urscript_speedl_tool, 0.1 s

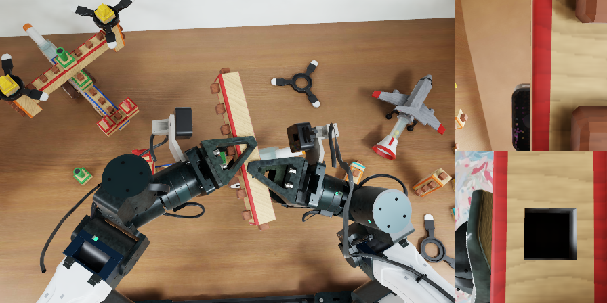R 32 529 176, -94 -28 21, -24 94 23, 31. L 18 529 211, 85 9 51, 23 -95 -21, 56. Camera 893, -1 93 36, 100 1 0

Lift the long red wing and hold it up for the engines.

speedl(in_tool([0.000, 0.000, 0.000, 0.00, 0.00, 0.00]), a=5) # right
rq_move(255) # right
speedl(in_tool([0.000, 0.003, -0.002, 0.00, 0.00, 0.00]), a=5) # left
rq_move(103) # left
